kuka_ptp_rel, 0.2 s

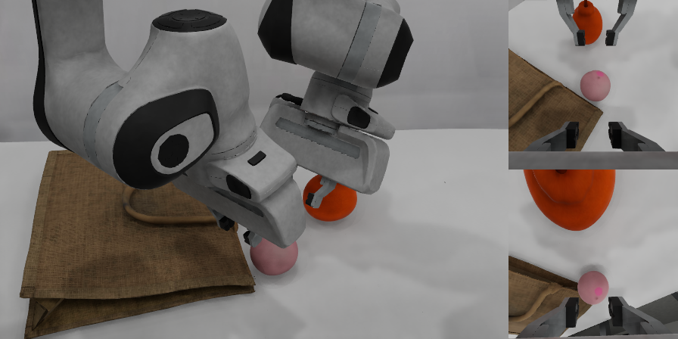R joints 9 27 15 -136 38 144 79, 380 -73 104, -36 36 -86, -71 -70 0, 33. L joints -43 22 0 -157 3 192 44, 295 18 110, 15 -15 -98, -71 -70 0, 34. Camera -233 24 516, 85 -4 -52, -5 -100 0

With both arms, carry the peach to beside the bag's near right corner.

R: PTP_REL {A1 -0.04, A2 0.03, A3 0.09, A4 0.02, A5 -0.04, A6 0.05, A7 0.08}
R: GRIP(33.2)
L: PTP_REL {A1 -0.12, A2 -0.03, A3 0.20, A4 -0.03, A5 0.40, A6 -0.01, A7 -0.33}
L: GRIP(34.2)
